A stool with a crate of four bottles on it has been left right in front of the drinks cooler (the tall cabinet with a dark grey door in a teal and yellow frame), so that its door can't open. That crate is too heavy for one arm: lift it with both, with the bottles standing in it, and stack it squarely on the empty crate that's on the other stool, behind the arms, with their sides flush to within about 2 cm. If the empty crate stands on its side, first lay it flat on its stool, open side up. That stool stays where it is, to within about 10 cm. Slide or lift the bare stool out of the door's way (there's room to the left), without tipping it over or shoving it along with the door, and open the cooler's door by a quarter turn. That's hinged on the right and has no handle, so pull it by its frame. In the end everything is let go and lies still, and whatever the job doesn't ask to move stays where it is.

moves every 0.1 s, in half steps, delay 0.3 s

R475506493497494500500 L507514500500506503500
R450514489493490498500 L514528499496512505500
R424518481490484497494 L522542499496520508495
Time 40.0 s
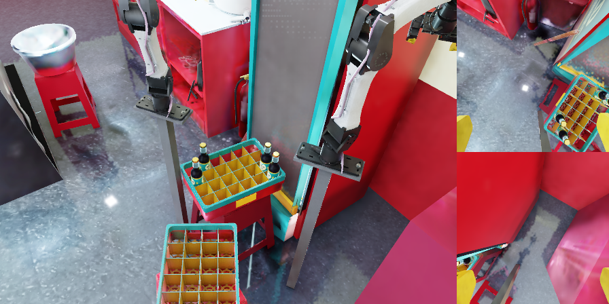C546 R652628482525584548592495461094 L467631574527588539589492456094

R410510479491480492494 L524546499497524510495
R408508476492476489500 L526548501497526510500
R433508483491482492500 L518532501500520507500
R437514482492480493500 L518532501500520507500
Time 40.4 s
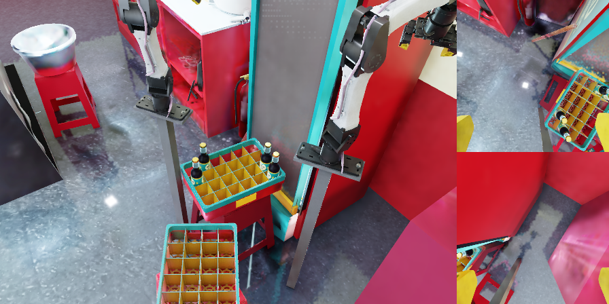C546 R643632480522586546594495465089 L470637573527590534586493450090

R431522481491480494500 L521538502500522507500
R415530473489476495500 L526550498499524508500
R433516480492480493500 L519538499499520508500
R435518479492480493492 L520536500500520507492
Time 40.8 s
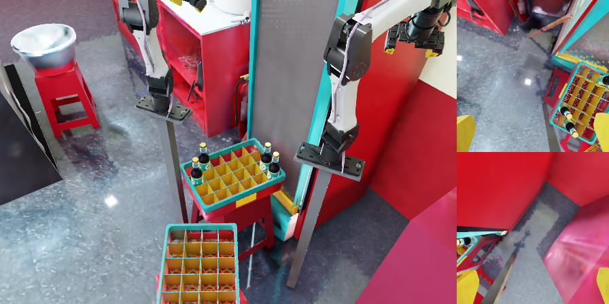C546 R633634477522586545596490473089 L473643573527591530582495442090

R431530476489478495492 L521538502502522509492
R418540473488474497500 L523552498497524510500
R435526476492480496500 L519542499499520508500
R438528476492478496495 L517542500499520508500
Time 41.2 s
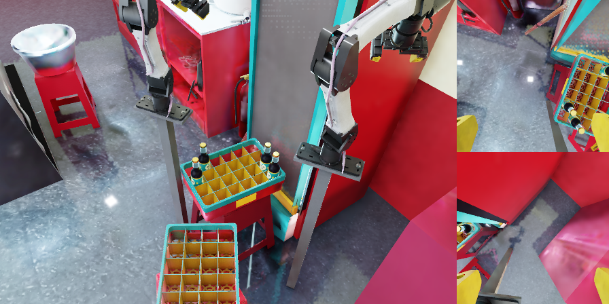C546 R622637474520587545598486483084 L477649572527593526575497434084

R435538476492476499495 L520544500499522508500
R421550474488470501500 L523554498497526510500
R439536478492476499500 L518544497499520508500
R442538478492474499495 L519546496499522508493
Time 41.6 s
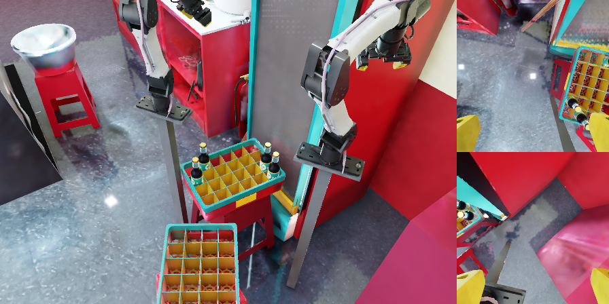C546 R612642471518588544598483494079 L480656571526594522568498427083

R440544479491472502495 L522550496499524508493
R437552479490470503500 L524556495499526508500
R437554482490468503500 L527568493497530512500
R437558485490466503500 L528572491498532511500
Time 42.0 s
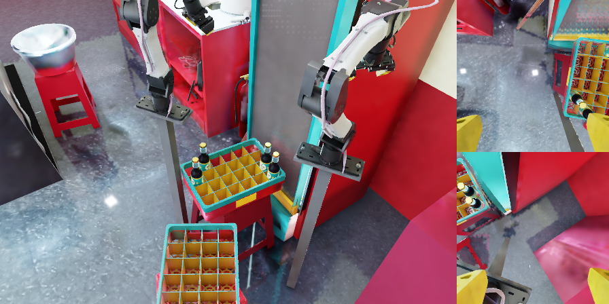C546 R600649468512589544597481513074 L484665569525595518559500419076

R452546488491474504500 L525558494499528508500
R458546496491474504492 L524562492500530510492
R457548502492472503492 L527568493500532510492
R462542503494476502500 L521556492499526508500
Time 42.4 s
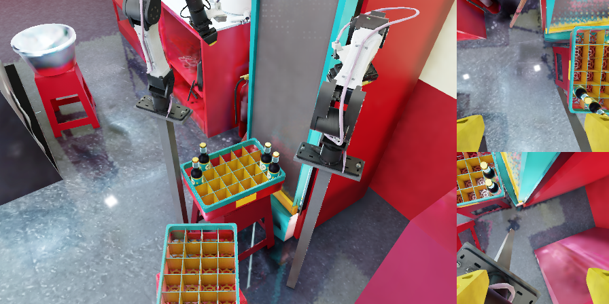C546 R589659465500592540592485536074 L489676567522597512546500411076

R460544507494476502500 L522564489497528510500
R458546514493474500500 L525566489498530511500
R464540512493478500500 L521556487499526508500
R463546514490478500492 L520564483497528510492
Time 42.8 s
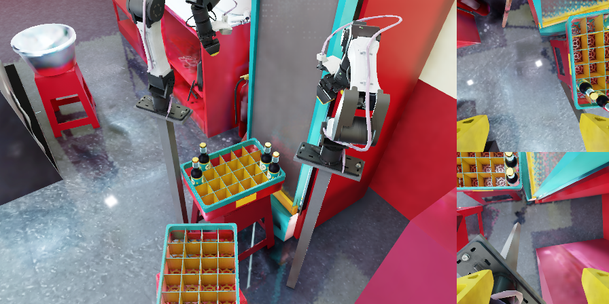C546 R583665465493593535586488550067 L492684565520598509535501406069

R460550520490476500492 L519564486500530510492
R460546517490476500500 L518558487499528508500
R456548518492476499500 L517564483497528510500
R450550519493474498500 L517564483498528511500
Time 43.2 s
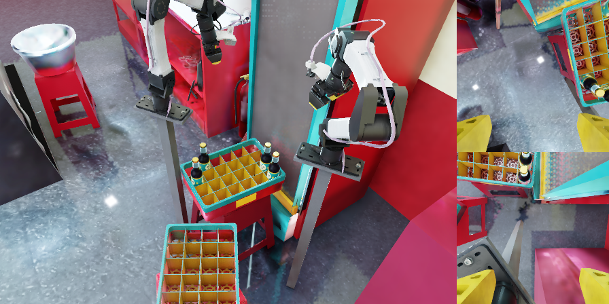C546 R577672467487595528577491563062 L495693563517598506522502403063

R452550516493474498500 L517560483497528510500
R449554515492476496492 L516564481497528510493
R447554516494476495492 L513564481497528510493
R445554513495474496500 L515564479497528510500
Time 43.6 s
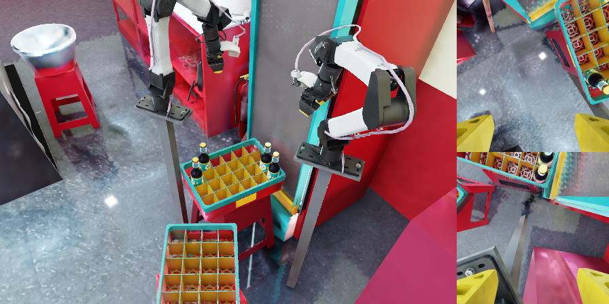C546 R568682468484597517562497578060 L499705560512599502507501400061

R445556513496474495495 L513566478497530510495
R442558513496474495495 L512566476497530510495
R438560511496472495500 L509564476498528511500
R440564509498474494500 L511564475498528511500
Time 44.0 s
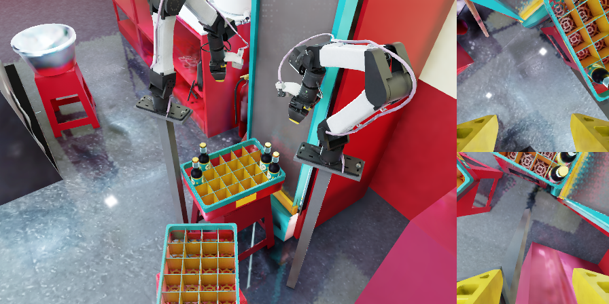C546 R561690470485599509551500586052 L502713557509600500495501400054

R440564509499474496500 L509564476497528510500
R439566508499474496500 L507564475497528510500
R456546508500482497500 L502548479499522508500
R454546509502480499500 L501548477499522508495
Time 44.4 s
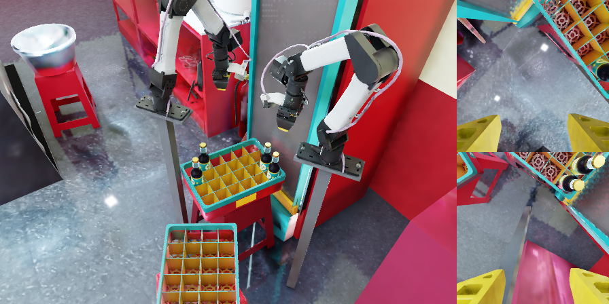C546 R552701470488599503536502593048 L505723554506600500481501402050

R448548511503478500500 L502550476499524508495
R440560507500472497500 L504562472497526510500
R450544509502476499500 L498552474495520511500
R448542511506476501500 L498550474495520511500
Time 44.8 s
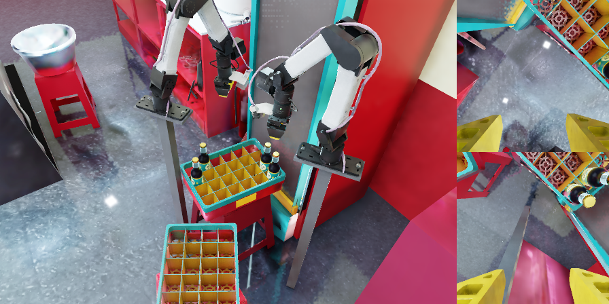C546 R544712470491600499524503597048 L507731552504600500469502405046

R445548510506474501500 L499550476497522510500
R441564504502470499500 L503560473497526510500
R457550502500476497500 L501548477496522508500
R457550502502478499500 L503546480498522507500
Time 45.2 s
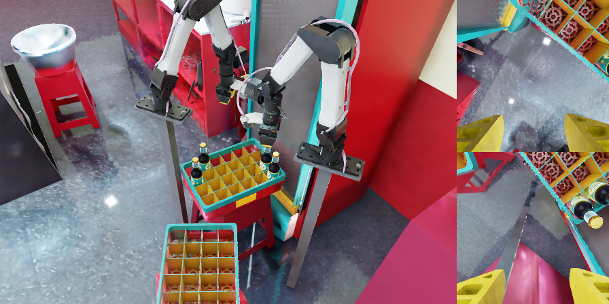C546 R538719470493600498514503599048 L508738549501600499460500408046

R454552502503476500500 L510546483499522506500
R448568496502472499500 L512556479500526507500
R462554496500476497500 L505546479499522508500
R462554496500476497500 L502548479499522508500
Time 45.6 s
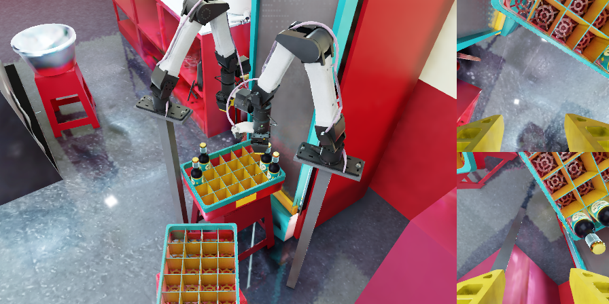C546 R531729470494600497503503600048 L508746545498600499451498413046

R460558497502474499500 L503550480499522506500
R454572492500472497500 L505560476499526508500
R470556490500476497500 L498548477498522507500
R472556489500476497500 L498548477499522508500
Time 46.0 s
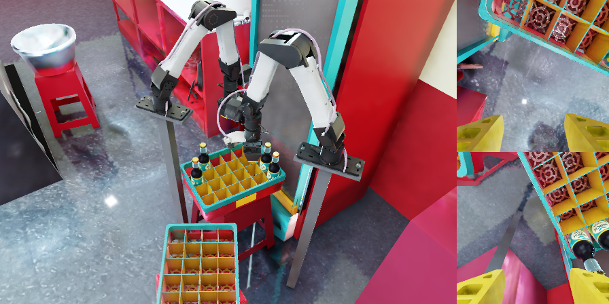C546 R524738470495600497492503600048 L510754542496600500442497419046

R467560489502476499500 L501550477500522507500
R461578487500472497500 L500560473499526508500
R475562486499478496500 L495548474497522510500
R477560485500478497500 L491548474497522510500
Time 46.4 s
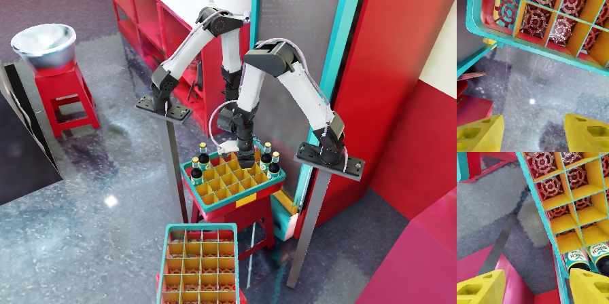C546 R517749469495600497480502598048 L511762539494600502432497426046

R475562486502476496500 L495552476499522508500
R470574482503472498500 L494560472499526508500
R481564481500476497500 L489550471499522508500
R490554483500480497500 L487542475499520508500
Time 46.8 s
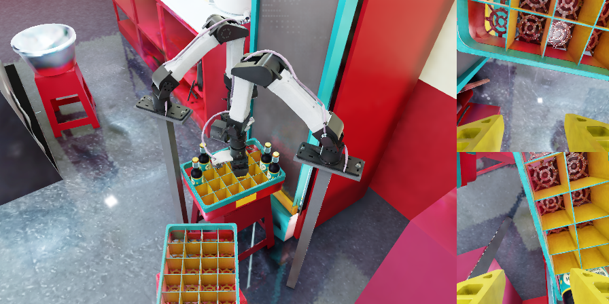C546 R513759468495600497471501596048 L512769536493600503426496433046

R491546487500482497500 L490536480498516507500
R487544489500484497500 L491536482498514507500
R492540486499484496500 L486534481499514508500
R499534486501486494500 L482528479497512510500
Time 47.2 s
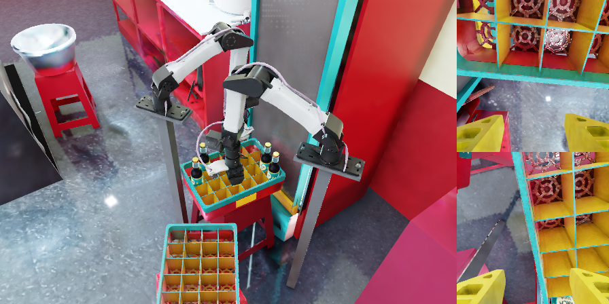C546 R507769466494600499461499592048 L513777533492600505419497442046

R505530486501488494500 L481524481497510510500
R507528485500488493500 L483522483497508510500
R508528487498490494500 L481522484497508510500
R506526488498490494500 L480522483497508510500
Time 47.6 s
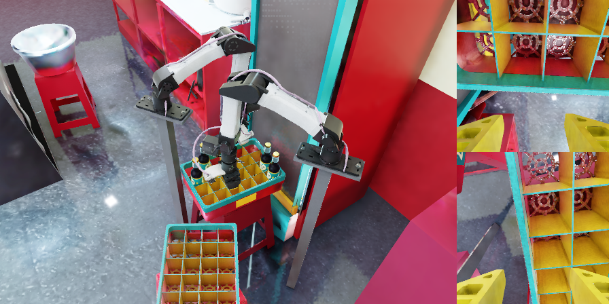C546 R504774466493600499456497590048 L513780532493600506416497446046

R508526487498490494500 L476522481497508510500
R509522486498490494500 L477518482497508510500
R512516486498492494500 L477514485494506509500
R515512487500494493500 L478512487494504509500
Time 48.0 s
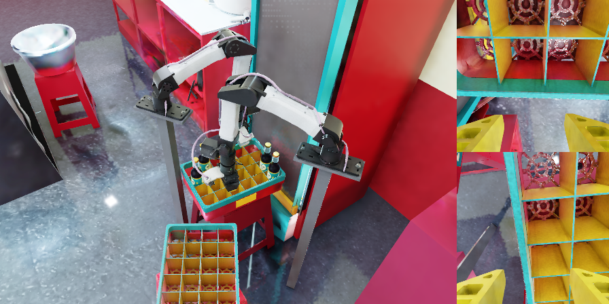C546 R503776465492600500454497589048 L514782532493600507414497448046

R515512487500494493500 L478512487494502509500
R518512487498494491500 L476512488494502509500
R518512487497496492500 L475512486494502509500
R517510490497496492500 L475510486494502509500
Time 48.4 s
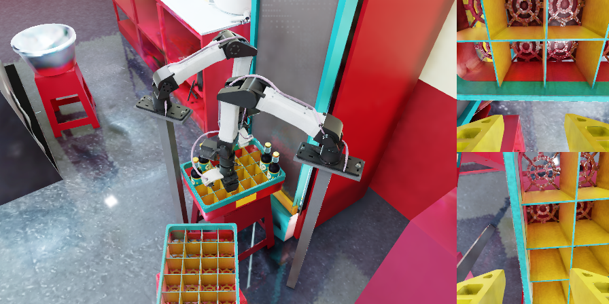C546 R503777465492600500453496588048 L514783531493600507413498450046

R514506492498498494500 L482504489496500508500
R509502496 L487502492496500505500
R503500498 L494500495
L498500497
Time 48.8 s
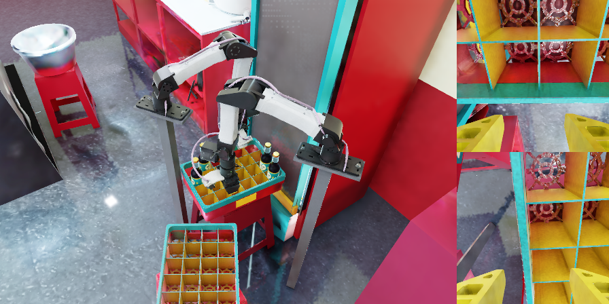C546 R504778464493600499452497587048 L512784530491599506413495451046

hold
hold
hold
hold
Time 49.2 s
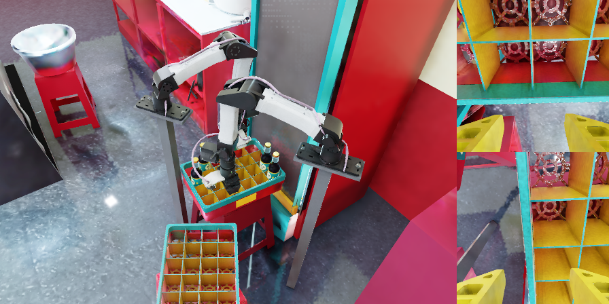C546 R505778464495600499451498587048 L510784530489599505413493451046

R502514496 L502516496
R504530492 L505532494
R505554489500498500500 L506558491
R503568490 L508572491502498499500
R495548496 L509552496
R490542503502500506494 L510546500504496495500
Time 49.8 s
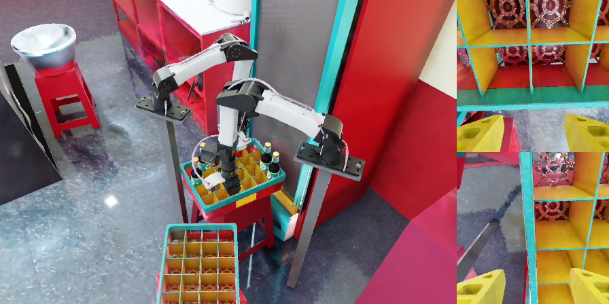C546 R506781463496600498450499587048 L510787529488599505413492451046

R482536506503502508494 L514540505504496495500
R479540508503502508500 L518546507502496493500
R488528504 L511532505504496495500
R494524502 L507526502502498496495
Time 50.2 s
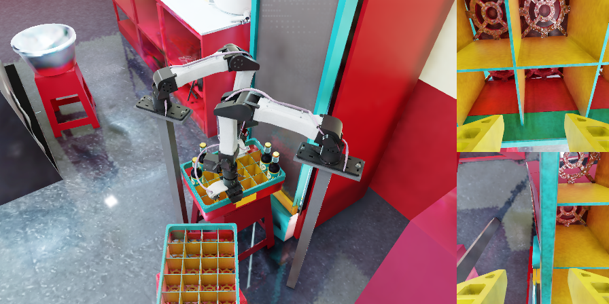C546 R508791461498600498450501586045 L509797527487599504413490452046

R491520502 L508522504502498496495
R488520504 L512524506504498495500
R491518504 L508520504
R492516503 L507518502
